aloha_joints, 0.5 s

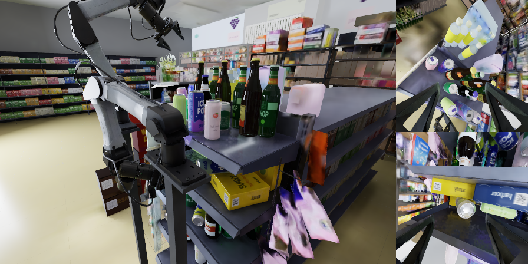R joints 106 164 64 -53 46 -31, 84 -80 91, 86 -39 -32, 35 92 -18, 94. L joints -3 66 92 -66 0 -45, 290 215 597, 76 -4 -65, 43 -73 54, 82. Camera -206 -600 482, 58 74 -34, 79 -61 0
[-0.050, 1.155, 1.599, -1.159, 0.003, -0.789, 0.84, 1.845, 2.854, 1.110, -0.922, 0.809, -0.547, 0.96]

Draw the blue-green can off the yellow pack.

[-0.050, 1.155, 1.599, -1.159, 0.003, -0.789, 0.84, 1.809, 2.861, 1.039, -0.871, 0.871, -0.582, 0.95]
